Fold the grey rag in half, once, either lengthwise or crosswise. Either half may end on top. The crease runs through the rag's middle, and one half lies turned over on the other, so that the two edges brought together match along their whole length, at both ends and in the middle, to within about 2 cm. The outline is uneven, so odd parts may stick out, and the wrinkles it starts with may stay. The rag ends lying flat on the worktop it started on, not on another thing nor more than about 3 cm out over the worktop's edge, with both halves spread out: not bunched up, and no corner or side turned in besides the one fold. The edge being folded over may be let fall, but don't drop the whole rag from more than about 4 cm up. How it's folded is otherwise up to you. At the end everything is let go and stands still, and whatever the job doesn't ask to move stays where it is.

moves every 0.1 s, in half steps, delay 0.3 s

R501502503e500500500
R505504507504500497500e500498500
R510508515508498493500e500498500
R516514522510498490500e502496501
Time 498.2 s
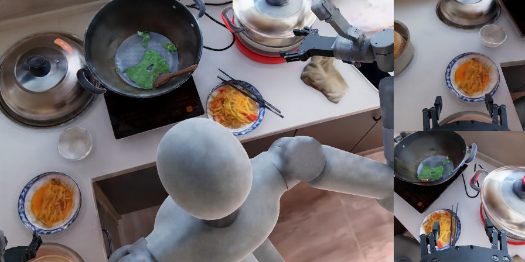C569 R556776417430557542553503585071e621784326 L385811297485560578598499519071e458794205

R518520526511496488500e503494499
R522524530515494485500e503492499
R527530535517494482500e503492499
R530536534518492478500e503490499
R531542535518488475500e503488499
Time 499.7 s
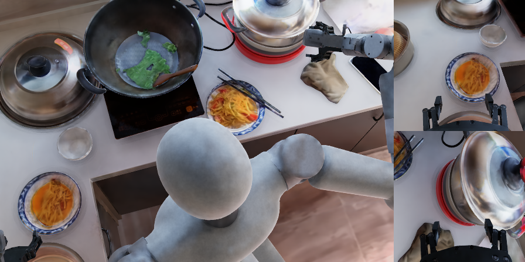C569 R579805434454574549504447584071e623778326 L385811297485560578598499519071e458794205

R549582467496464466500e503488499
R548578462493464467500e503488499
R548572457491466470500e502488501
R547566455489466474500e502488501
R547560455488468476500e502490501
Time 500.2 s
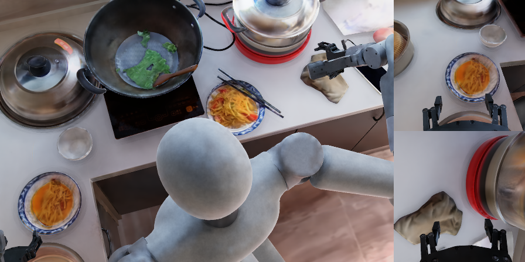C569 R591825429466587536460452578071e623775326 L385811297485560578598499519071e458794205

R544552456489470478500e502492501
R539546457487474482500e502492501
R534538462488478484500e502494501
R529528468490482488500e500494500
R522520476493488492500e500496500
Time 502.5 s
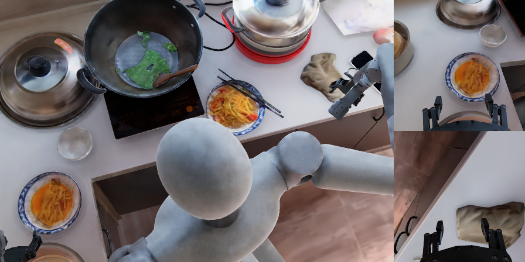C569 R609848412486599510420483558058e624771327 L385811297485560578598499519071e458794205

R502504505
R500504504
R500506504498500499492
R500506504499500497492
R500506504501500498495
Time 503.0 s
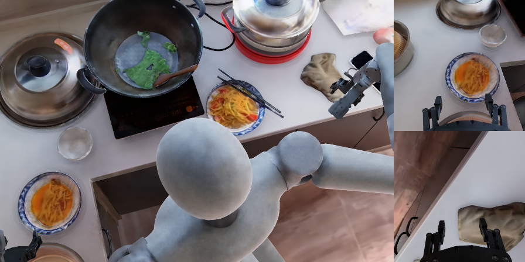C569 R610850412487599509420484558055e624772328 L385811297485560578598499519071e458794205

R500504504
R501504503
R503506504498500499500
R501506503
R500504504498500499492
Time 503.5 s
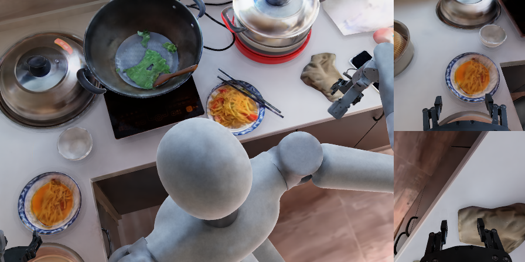C569 R610851413488599509420485558048e624772329 L385811297485560578598499519071e458794205

R501504503498500499492
R501506503501500498494
R501506503
R500504504500502500500
R500504504
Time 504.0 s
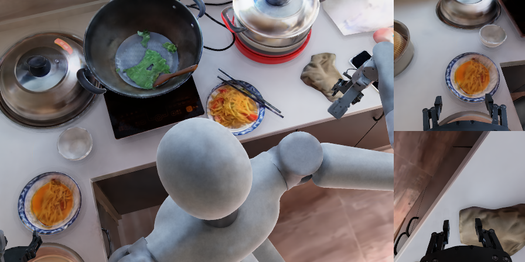C569 R611852413489599508419487558041e624772331 L385811297485560578598499519071e458794205

R500506504498500499500
R500506504
R500504504
R501504503
R501504503
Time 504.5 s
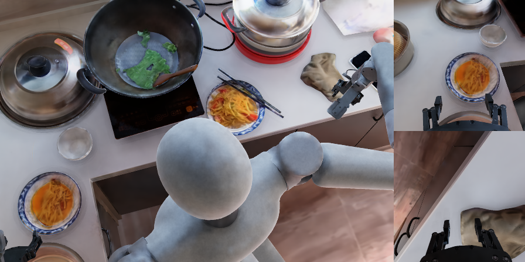C569 R611854413490599507419488558040e624772331 L385811297485560578598499519071e458794205

R498504504
R498504504
R498504504
R499506502
R499506502
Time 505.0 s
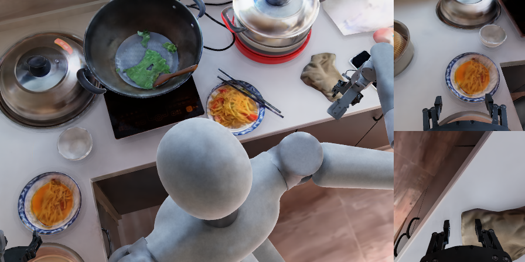C569 R611855413490599507419488558040e624773332 L385811297485560578598499519071e458794205

R499506502
R499506502
R500500500
R500500500
hold
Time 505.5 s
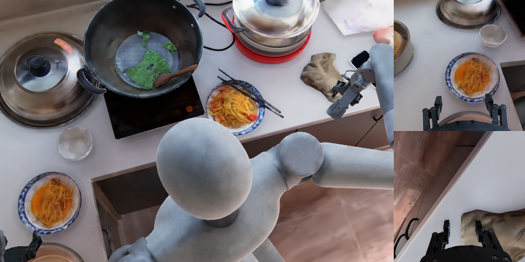C569 R611856414490599507419488558040e624773332 L385811297485560578598499519071e458794205

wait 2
R500500500500500500460
R500500500500500500460
R500500500500500500473
R500500500500500500491
R500500500500500500491
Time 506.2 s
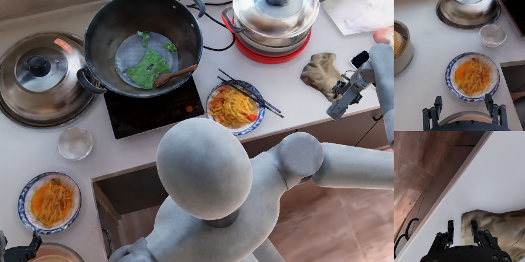C569 R611856414490599507419488558018e624773332 L385811297485560578598499519071e458794205

R500500500500500500491
hold
R499504502
R499506502
R499508502
R500500500
R500500500
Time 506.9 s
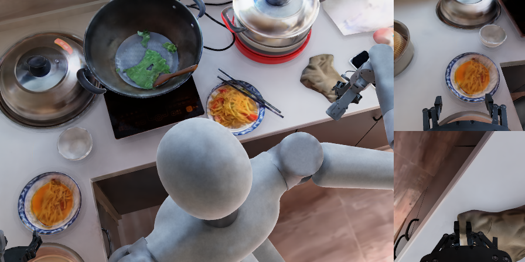C569 R611857413490599507419488558009e624773332 L385811297485560578598499519071e458794205

hold
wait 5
R500484500497508514491
R500468500497514528491
R510458503496516532491
R508458502496518532491
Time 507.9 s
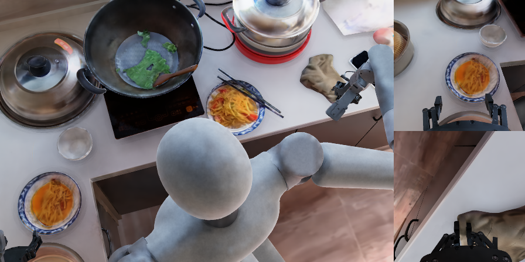C569 R610856413485599506421484560009e624773332 L385811297485560578598499519071e458794205

R509456505498522529491
R506454506502524526492
R505454507505524525492
R503454506505526525492
R497446519504528522492e498504478
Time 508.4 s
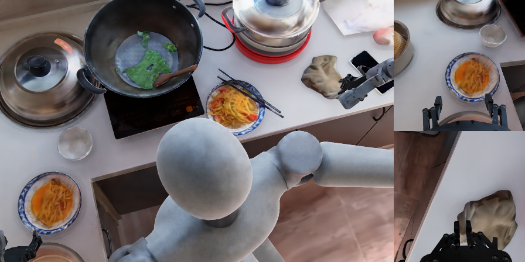C569 R610846414461592509438466571009e624770332 L385811297485560578598499519071e458794205

R492440528503530520492e498508483
R490460522504518514492
R496486507
hold
hold
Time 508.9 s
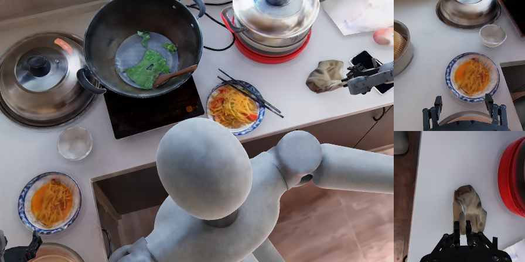C569 R609834418447582523464454581009e624769327 L385811297485560578598499519071e458794205

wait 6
R494498511498506499492
R489498521497512501492
R486496526499512502492
R487498525499512502492
R492500516500508500492e499518502
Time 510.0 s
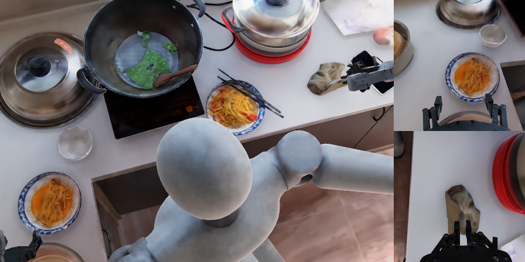C569 R608833421447581526470454583009e624770327 L385811297485560578598499519071e458794205

R490504515498506499492e498520504
R487506520498510499492
R485508524496510498492
R485510524496510498492
R490508515498506499492
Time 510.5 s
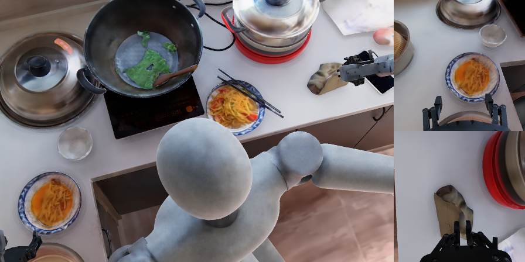C569 R605833425449581529477455586009e624772328 L385811297485560578598499519071e458794205

R491508513496504498492e500514509
R490510519496506495492e499514515
R484510526497508496492
R485512524497508496492
R491510513
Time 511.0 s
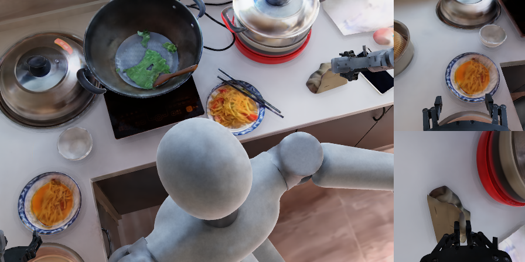C569 R603834430453583530482458589009e624773331 L385811297485560578598499519071e458794205

R492510511500502496492
R492512514499504493492
R490512515499502493492
R491512513500502496492e498514508
R493512510500502496492e497516505
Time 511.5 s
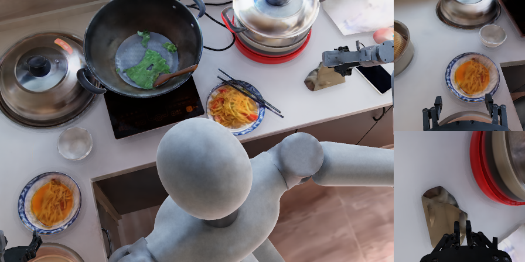C569 R600837436458585532486460590009e624774335 L385811297485560578598499519071e458794205

R490508510502502496492
R493508510
R496508507500502496492
R499510506501502494492
R495510504
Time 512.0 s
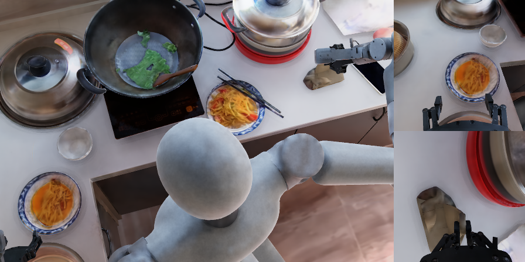C569 R598839438462586533486459590009e624775337 L385811297485560578598499519071e458794205

R496510503498500495492
R498510504498500495492
R498508504500498496492
R499508502
R499508502500500496492e499510502
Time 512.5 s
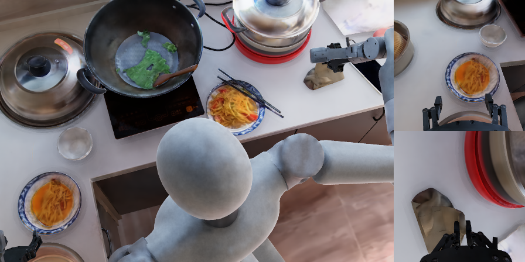C569 R597840440465588534486460590009e623775338 L385811297485560578598499519071e458794205

R499508502e498510504
R496506503499500497492
R499508502500500496492
R498508504
R499508502500500496492
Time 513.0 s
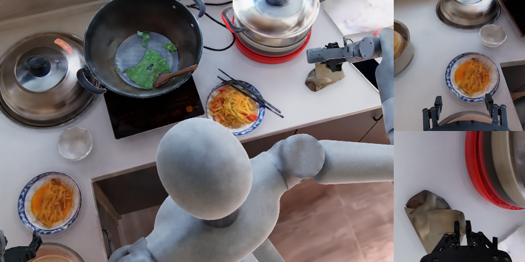C569 R596842441468588534484460590009e623776339 L385811297485560578598499519071e458794205

R499506502
R496506503
R499508502500500496492
R501508503
R500506500
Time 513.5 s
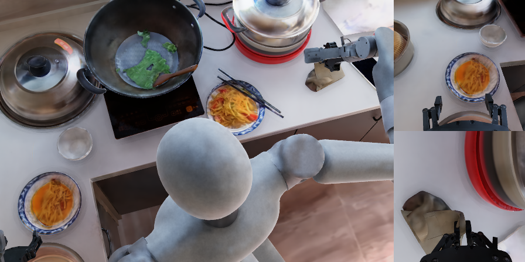C569 R596842442470589534483460590009e623775340 L385811297485560578598499519071e458794205

R501504498
R504502497
R504502497
hold
hold
hold
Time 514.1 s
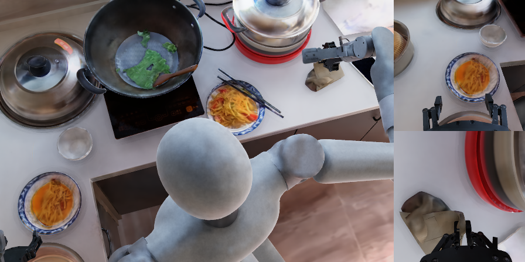C569 R595843443472589534483460590009e623775340 L385811297485560578598499519071e458794205

hold
hold
R500500500500500500516
R500500500500500500516
R500500500500500500514
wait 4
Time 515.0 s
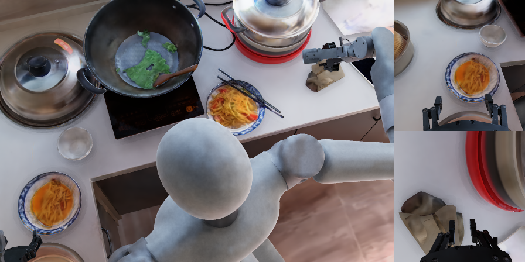C569 R596843442472590534483460590024e623775340 L385811297485560578598499519071e458794205

R501476498498500508510
R502452496499500515510
R516434495504502518519
R528432490506504519513
R542430484508506515520
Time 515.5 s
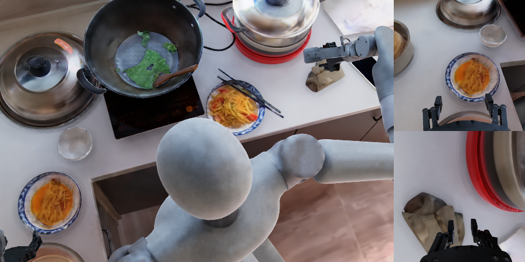C569 R595841441468589533484461590030e623775339 L385811297485560578598499519071e458794205

R552430480510506515514
R554430479512506516521e501484460
R554432479512508516514e504478463
R537462486505506507509
R514488494
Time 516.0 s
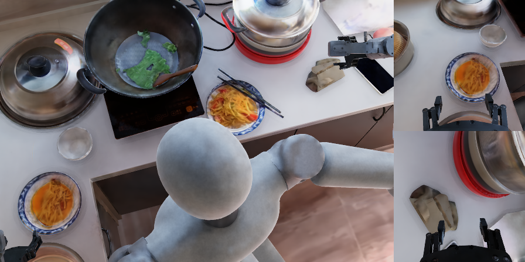C569 R604824437457581539493454588058e623777333 L385811297485560578598499519071e458794205

hold
hold
hold
hold
hold
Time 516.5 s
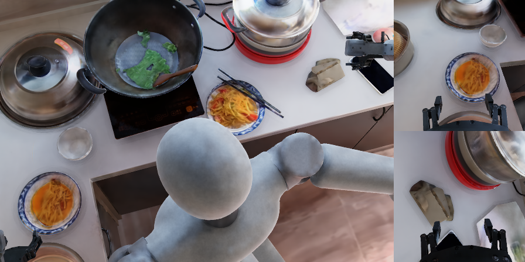C569 R610817435454577543498450587070e623775329 L385811297485560578598499519071e458794205

hold
hold
hold
hold
hold
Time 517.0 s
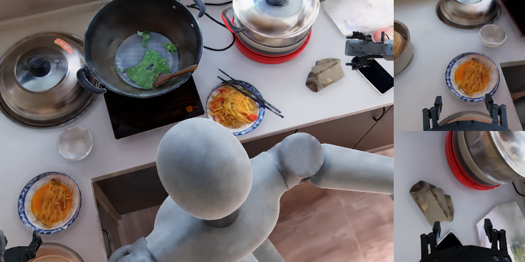C569 R609817435454577543498450587070e623775329 L385811297485560578598499519071e458794205

hold
hold
hold
hold
hold
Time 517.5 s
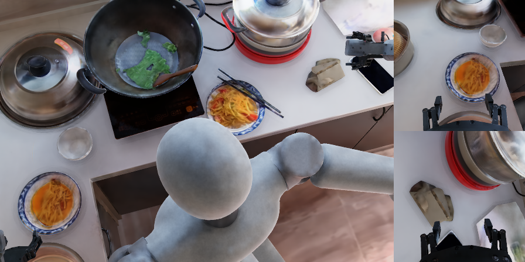C569 R609817435454577543498450587070e623775329 L385811297485560578598499519071e458794205

done
